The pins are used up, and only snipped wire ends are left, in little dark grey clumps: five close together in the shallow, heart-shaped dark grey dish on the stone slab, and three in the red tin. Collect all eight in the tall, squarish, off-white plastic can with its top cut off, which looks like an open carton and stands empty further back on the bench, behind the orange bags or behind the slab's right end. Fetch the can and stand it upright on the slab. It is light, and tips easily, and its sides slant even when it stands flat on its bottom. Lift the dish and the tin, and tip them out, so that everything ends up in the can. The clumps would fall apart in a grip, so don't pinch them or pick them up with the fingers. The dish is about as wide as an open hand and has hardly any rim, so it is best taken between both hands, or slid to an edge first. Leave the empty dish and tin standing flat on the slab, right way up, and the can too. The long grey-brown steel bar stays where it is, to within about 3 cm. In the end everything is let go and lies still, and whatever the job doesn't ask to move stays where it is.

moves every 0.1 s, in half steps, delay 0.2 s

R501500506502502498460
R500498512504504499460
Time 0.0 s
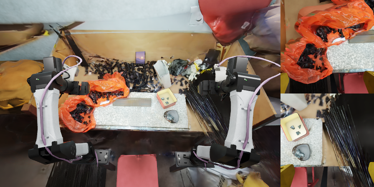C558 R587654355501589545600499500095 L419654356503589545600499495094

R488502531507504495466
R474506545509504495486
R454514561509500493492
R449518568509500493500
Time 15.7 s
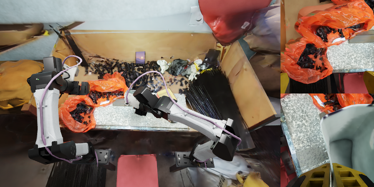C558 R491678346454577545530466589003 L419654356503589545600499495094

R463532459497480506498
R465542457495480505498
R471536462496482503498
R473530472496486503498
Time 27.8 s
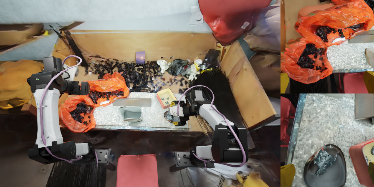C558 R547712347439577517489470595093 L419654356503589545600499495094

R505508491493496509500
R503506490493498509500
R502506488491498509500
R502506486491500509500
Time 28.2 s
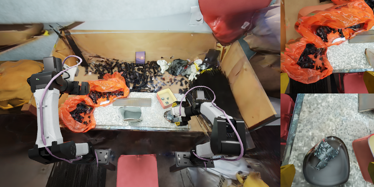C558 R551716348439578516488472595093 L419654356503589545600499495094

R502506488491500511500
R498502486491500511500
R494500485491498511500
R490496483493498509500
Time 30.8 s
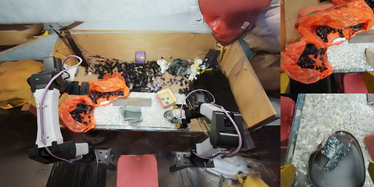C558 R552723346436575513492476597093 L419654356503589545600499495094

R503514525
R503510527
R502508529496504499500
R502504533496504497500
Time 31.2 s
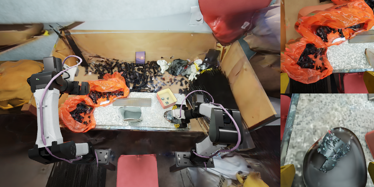C558 R552726348436575514493476597093 L419654356503589545600499495094

R502506531490504499500
R501508520484502498500
R500512514478502497500
R499512510476502497500
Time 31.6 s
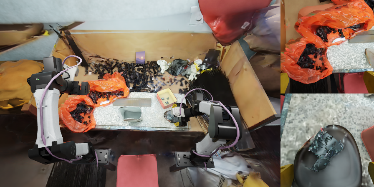C558 R552727351436575513494478597093 L419654356503589545600499495094

R499512508476500495500
R501514508474500495500
R501514506477500493500
R501514504479502493500
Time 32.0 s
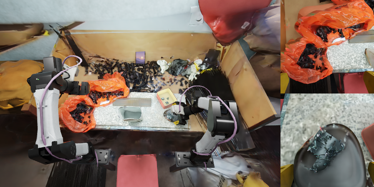C558 R552728352435576505494488599093 L419654356503589545600499495094

R502512500485502494500
R502510500489502494500
R504510501491500493500
R504510501493500493500
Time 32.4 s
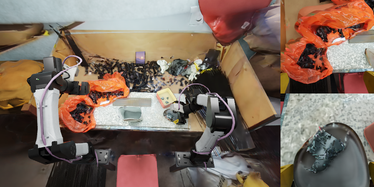C558 R551728353435576500494495600093 L419654356503589545600499495094

R504510501493500493500
R502508500495500495500
R502504500
hold
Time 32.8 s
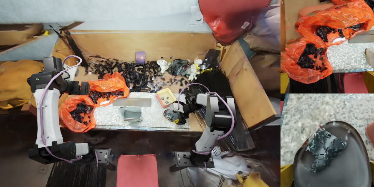C558 R552729353436577498494498600093 L419654356503589545600499495094

hold
hold
hold
R500500502500500500485
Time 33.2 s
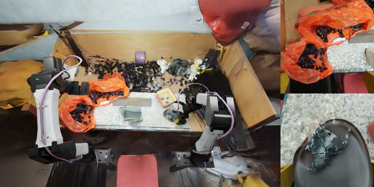C558 R552730353437578497494499600093 L419654356503589545600499495094

R500500500500500500485
R500500500500500500487
R500500500500500500487
R500500500500500500487
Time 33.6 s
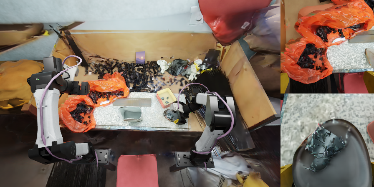C558 R552730353437578497494500600092 L419654356503589545600499495094

R498498498
R499496494498500502490
R497484494496504501490
R493470491494510501490
R484446482492520501490
R475422475492528501490
R461400457494536501490
R453394443494542501490
R450396433492546501490
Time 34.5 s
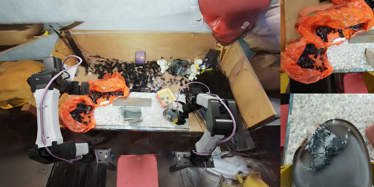C558 R550723351439579499502503600092 L419654356503589545600499495094

R452398435490550501490
R455402446492556501490
R456406454494560501490
R455408462498564502490
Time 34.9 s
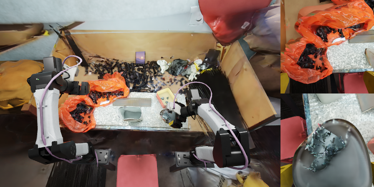C558 R542706341441580510520502598092 L419654356503589545600499495094

R453408472502570502490
R444404483507574505490
R434392495517578510490
R429400507520572515490
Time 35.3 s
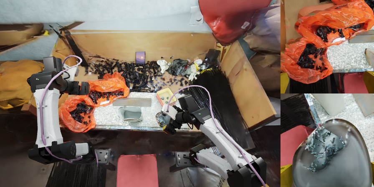C558 R533694329448583520541503591092 L419654356503589545600499495094

R431412515520568519490
R433422521517564522490
R452436530517552522490
R442440525517546524490
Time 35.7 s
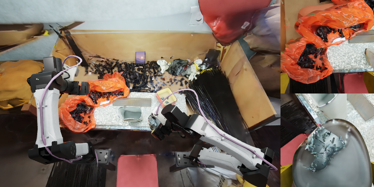C558 R521685322456584532559499581092 L419654356503589545600499495094

R429442517517542524490
R408442508517540524490
R426444513517532526490
R429452519515534526490
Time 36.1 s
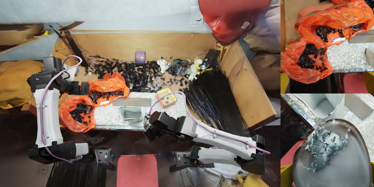C558 R513683320464584540571497570092 L419654356503589545600499495094

R425458518515536526490
R409462514515534524490
R424464512515526524490
R437464516515524524490
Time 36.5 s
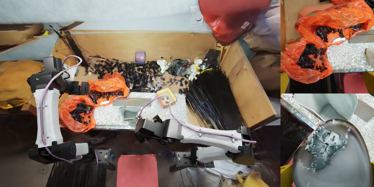C558 R503683318469583545578496562092 L419654356503589545600499495094

R443460521515522524490
R439460518515520522490
R443464517514516520490
R453466518514514520490
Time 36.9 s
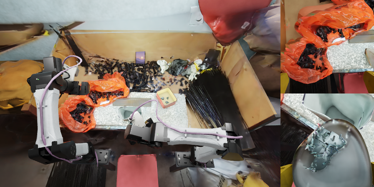C558 R495685316472583548583496556092 L419654356503589545600499495094

R463462519514512520490
R465462520514510518490
R463460517514510518490
R461462517514508518490
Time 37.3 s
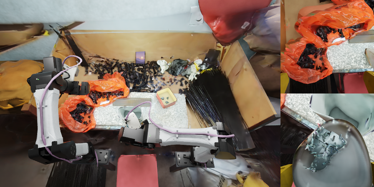C558 R490686316473583549585496553092 L419654356503589545600499495094

R461464517514508518490
R467464518514506518490
R471462518514506518490
R475460519514506518490
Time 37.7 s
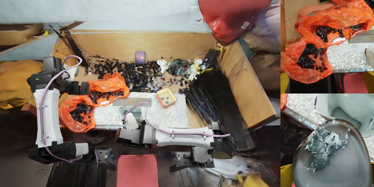C558 R487686315474583549585495552092 L419654356503589545600499495094

R477458521514506518490
R477460521514506518490
R479460521514506518490
R480464518512506518490
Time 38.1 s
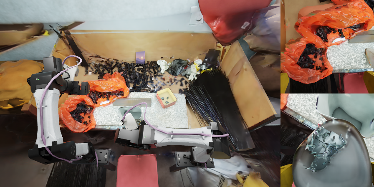C558 R487686315474583550585495552092 L419654356503589545600499495094

R482470514510504515490
R489478509507502511490
R494486503503502506490
R498490500
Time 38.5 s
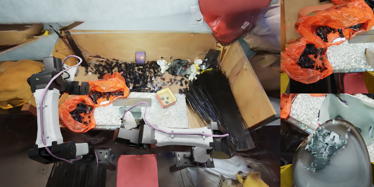C558 R485683317471579554587497550092 L419654356503589545600499495094

R500494498
R502496498
R502498498
R502498498
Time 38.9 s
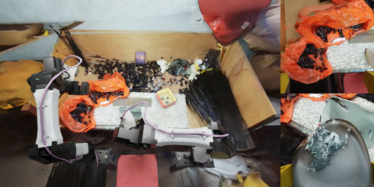C558 R484682318470577556587498549092 L419654356503589545600499495094

R502498498
hold
hold
hold
R502502498
R502502498
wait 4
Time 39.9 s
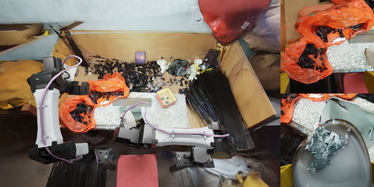C558 R484682318470577556587498549092 L419654356503589545600499495094

hold
R500502498498498500490
R498504498496498501490
R497506504490500501490
R497510510486502502490
R496512514479504503490
R497514520473508503490
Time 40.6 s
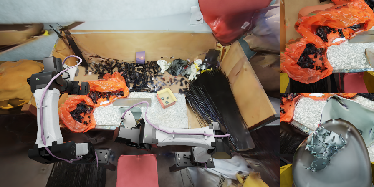C558 R484682317469578554587500550092 L419654356503589545600499495094

R495516520467510504490
R492520517461510505490
R489528511457510504490
R489534505453508504490
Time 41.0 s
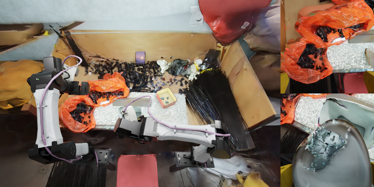C558 R484680321467582546589510545092 L419654356503589545600499495094

R488532496451506504490
R489528492451506508490
R487522492450506510490
R487520492450506510490
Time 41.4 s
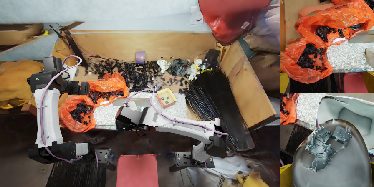C558 R484680323465588532590522536092 L419654356503589545600499495094

R487516494448506509490
R487514494448504511490
R487512494448504511490
R489510494448504513490
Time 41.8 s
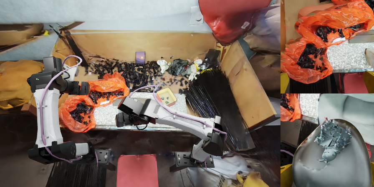C558 R483679324460590515590535526092 L419654356503589545600499495094

R486506496448504515490
R486504496447504517490
R488502498449502518490
R488502500449502520490
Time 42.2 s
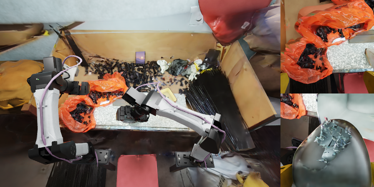C558 R483678326454589500588546512092 L419654356503589545600499495094

R488502500449502522490
R488502500447502521490
R488500502447502523490
R490500503448502526490
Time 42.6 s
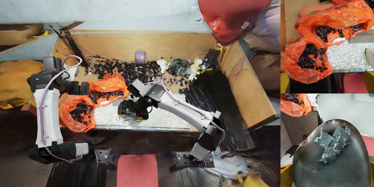C558 R483676329445583487583555498092 L419654356503589545600499495094

R491498505448502528490
R491496505448502529490
R491504505448500529490
R494510503446500529490
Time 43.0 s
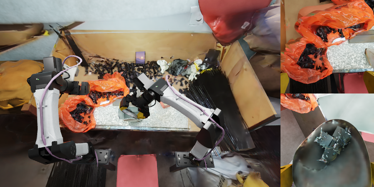C558 R484673332436573476577562483092 L419654356503589545600499495094

R496512503446500529490
R495508505446500531490
R497504506447500535490
R497504508447500535490
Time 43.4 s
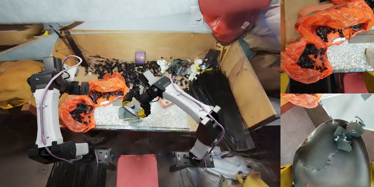C558 R485673335427560468568566467092 L419654356503589545600499495094

R501506506447498537490
R503504508449498538490
R505506505451496534490
R505506505456496531490
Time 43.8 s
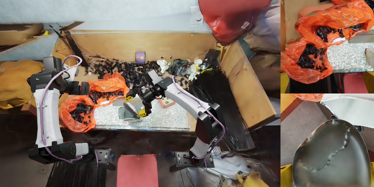C558 R486673338418544462558566453092 L419654356503589545600499495094

R504506501462494527490
R504508499467494524490
R506512497467492522490
R508514497469492518490
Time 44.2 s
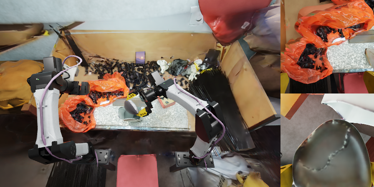C558 R487673340414531460550565443092 L419654356503589545600499495094

R509516495472492514490
R509516493476494513490
R507514491478492511490
R507512491480492512490
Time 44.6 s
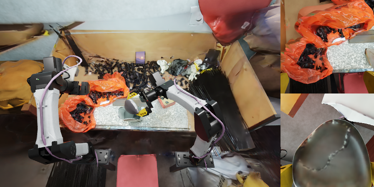C558 R487674341413525458547563439092 L419654356503589545600499495094

R507506491482492512490
R505506493483492510490
R505506493483492510490
R505506493485494510490
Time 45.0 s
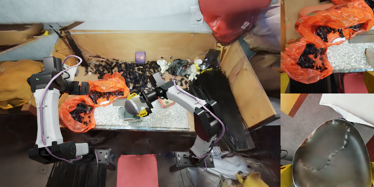C558 R487674340412524458547562438092 L419654356503589545600499495094

R505502491487494508490
R504494488491494507490
R501490494495496505490
R501492496
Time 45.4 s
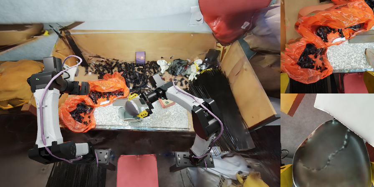C558 R488676340413519455547560435092 L419654356503589545600499495094

R500494498
hold
hold
hold
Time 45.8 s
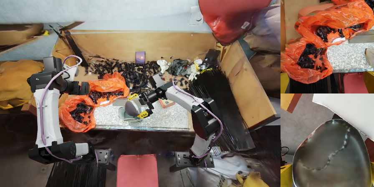C558 R488675339413516454546559434092 L419654356503589545600499495094

R500492502
R500486502
R500470500
R502456500506500501490
R511456489510498499490
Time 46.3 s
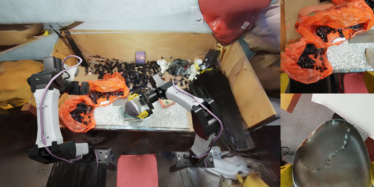C558 R488675339413516453547558434092 L419654356503589545600499495094

R521462477514496498490
R532468468529494498490
R543468461541492497490
R551468462555490499490
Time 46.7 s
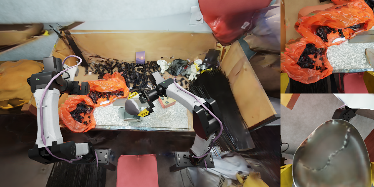C558 R489670338414517452547561436092 L419654356503589545600499495094

R558472461561488500490
R559484461563486500490
R562494460563486498490
R561502464563484498490
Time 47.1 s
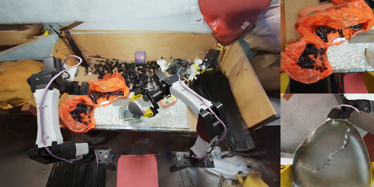C558 R495666334415525453548574453092 L419654356503589545600499495094

R563508466563484498490
R564522470561482496490
R566532472559482494490
R566540476557480493490
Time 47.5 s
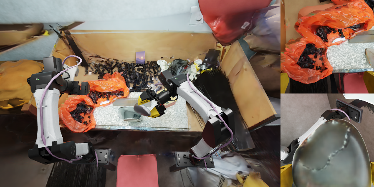C558 R503663331417536457547586481092 L419654356503589545600499495094

R565544478559480494490
R565546482559478496490
R564550486559476494490
R566554492559474494490
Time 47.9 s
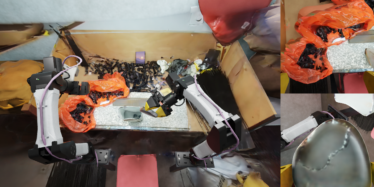C558 R511667329419546462546588508092 L419654356503589545600499495094

R565558494557474493490
R567564497557472493490
R565566496557470493490
R564568502558470491490
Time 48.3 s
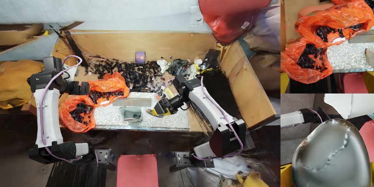C558 R520673330422554469543583536092 L419654356503589545600499495094

R564570506560468492490
R565574513560466492490
R565578514558466491490
R564580518556464491490
